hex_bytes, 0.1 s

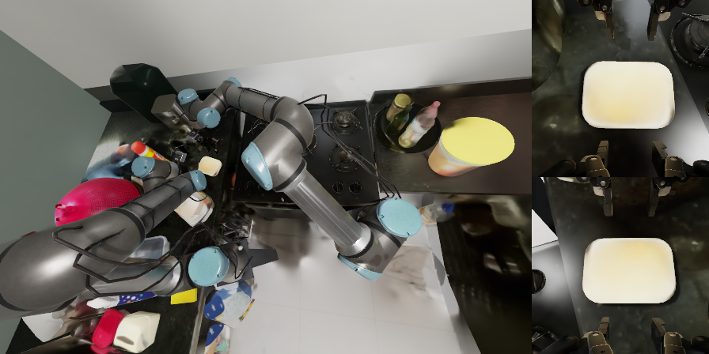R -454 800 489, -11 96 -25, -92 0 40, 47. L -515 798 353, 11 96 25, 92 -1 -39, 49. Camera 954, -19 91 36, 98 20 0

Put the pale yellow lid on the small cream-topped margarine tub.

7EC7FD87280080080074E7F17FA86E80080080070D
